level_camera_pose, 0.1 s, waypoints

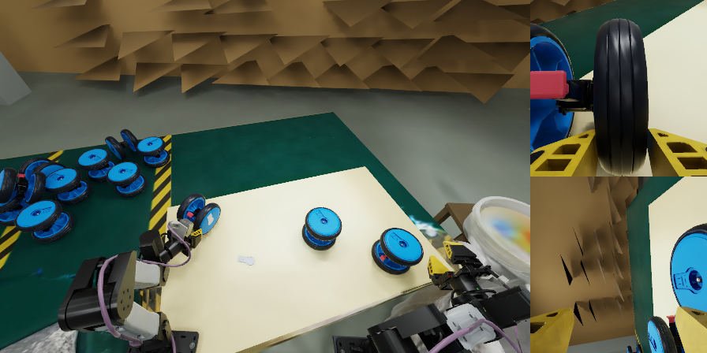R 534 618 280, 0 15 99, -3 99 -15, 72. L -251 750 424, 50 28 82, 85 6 -53, 33. Camera 842, 1 73 68, 100 -2 0
R634655320500515599497599485072 L437688356550528582585506447033

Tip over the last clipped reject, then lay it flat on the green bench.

L437680358549521585573543447000
